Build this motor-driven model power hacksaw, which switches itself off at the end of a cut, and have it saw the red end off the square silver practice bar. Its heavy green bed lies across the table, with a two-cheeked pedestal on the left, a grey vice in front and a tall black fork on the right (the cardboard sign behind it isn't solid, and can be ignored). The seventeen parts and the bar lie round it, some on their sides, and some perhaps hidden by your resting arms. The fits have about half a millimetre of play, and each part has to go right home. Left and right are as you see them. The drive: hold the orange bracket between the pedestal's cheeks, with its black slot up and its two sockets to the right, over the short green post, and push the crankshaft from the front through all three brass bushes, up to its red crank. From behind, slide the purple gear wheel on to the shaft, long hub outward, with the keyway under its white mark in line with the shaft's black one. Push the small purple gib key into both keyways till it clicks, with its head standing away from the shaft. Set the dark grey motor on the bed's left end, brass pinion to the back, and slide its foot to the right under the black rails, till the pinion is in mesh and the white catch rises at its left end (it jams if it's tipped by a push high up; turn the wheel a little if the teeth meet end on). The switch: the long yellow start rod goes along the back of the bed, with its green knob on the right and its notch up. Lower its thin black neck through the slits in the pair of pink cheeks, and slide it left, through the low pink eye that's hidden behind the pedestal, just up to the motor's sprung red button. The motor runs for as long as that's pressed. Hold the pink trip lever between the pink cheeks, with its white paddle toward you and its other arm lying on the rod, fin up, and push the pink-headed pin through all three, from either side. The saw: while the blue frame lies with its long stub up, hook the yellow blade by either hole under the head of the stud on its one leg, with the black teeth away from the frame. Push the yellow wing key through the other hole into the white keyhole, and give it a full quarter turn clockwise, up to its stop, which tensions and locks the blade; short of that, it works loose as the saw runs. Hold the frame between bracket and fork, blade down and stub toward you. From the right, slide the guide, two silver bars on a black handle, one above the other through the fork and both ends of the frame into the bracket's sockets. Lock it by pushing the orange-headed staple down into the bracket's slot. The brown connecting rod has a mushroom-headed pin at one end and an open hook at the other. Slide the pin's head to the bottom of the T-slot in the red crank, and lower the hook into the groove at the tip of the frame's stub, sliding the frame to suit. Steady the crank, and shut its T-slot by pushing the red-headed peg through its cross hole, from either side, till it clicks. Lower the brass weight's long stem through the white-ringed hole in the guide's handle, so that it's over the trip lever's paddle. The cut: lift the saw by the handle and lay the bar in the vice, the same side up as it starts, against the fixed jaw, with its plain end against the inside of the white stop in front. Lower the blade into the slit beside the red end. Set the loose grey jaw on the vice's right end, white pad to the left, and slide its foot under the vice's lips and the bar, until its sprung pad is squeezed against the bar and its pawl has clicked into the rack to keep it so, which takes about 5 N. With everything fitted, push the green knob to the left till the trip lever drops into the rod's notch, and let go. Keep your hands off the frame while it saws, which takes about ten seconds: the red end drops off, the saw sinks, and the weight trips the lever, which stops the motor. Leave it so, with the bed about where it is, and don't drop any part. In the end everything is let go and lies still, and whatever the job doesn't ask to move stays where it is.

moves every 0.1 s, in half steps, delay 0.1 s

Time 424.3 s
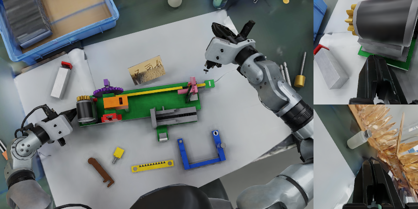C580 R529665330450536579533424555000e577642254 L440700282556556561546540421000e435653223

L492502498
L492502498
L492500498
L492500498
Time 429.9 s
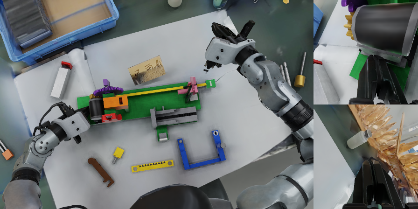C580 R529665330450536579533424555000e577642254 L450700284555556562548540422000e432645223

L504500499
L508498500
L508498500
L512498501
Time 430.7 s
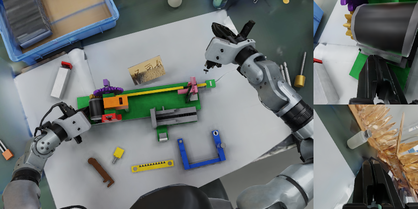C580 R529665330450536579533424555000e577642254 L450700284553557563549540422000e432644223

L515498500
L515498500
L515498500
L515498500
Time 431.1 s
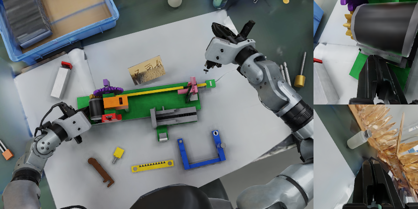C580 R529665330450536579533424555000e577642254 L450700284553557563549540423000e432644222

L515498500
L515498500
L506494500
L499490498
L492486498
L485484500502500499500
L480484503
L478488504502494501500
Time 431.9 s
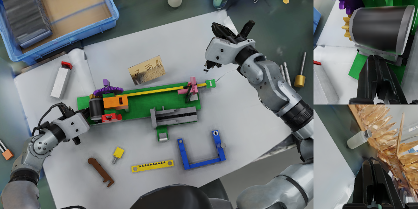C580 R529665330450536579533424555000e577642254 L450699283556557560546539420000e432644222

L476490505502492501500
L478490504502494501500
L476490504502494501500
L477490502502494501500
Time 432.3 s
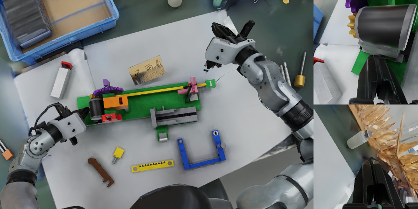C580 R529665330450536579533424555000e577642254 L448698283556557560546539420000e432644222

L479492502502494501500
L479494502502494501500
L479494502502494501500
L480492503502494501500
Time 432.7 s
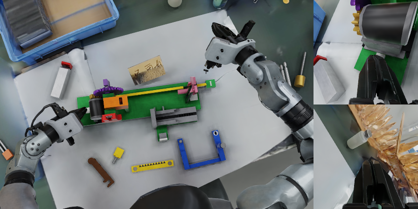C580 R529665330450536579533424555000e577642254 L446697282555557561547539421000e431644221

L480492503501494502500
L479492502501494502500
L480492503500494500500
L480492503500494500500
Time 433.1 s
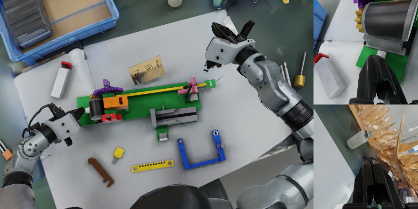C580 R529665330450536579533424555000e577642254 L445697282555558560547539420000e431643221

L478492504502494501500
L478492504501494502500
L480492505502494501500
L485494502
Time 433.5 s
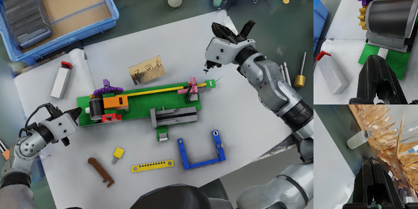C580 R529665330450536579533424555000e577642254 L444696282555558561547539421000e431643221

L484494504502494501500
L489496503
L487496502502494501500
L487496502502494501500
L489496503
L489498503
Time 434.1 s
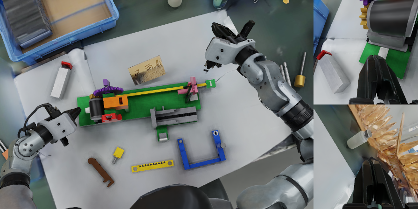C580 R529665330450536579533424555000e577642254 L443695282555558561547539421000e431643221

L489498503
L489498503
L489498503
L489498503
L489498503
L489498503
L489498503
L489498503
L489498503
L491498504
L493498502
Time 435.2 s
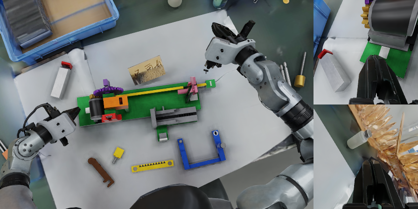C580 R529665330450536579533424555000e577642254 L443695282554557562548539422000e431643220

L496498501
hold
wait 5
L499496489498502499531
L498492479495504496531
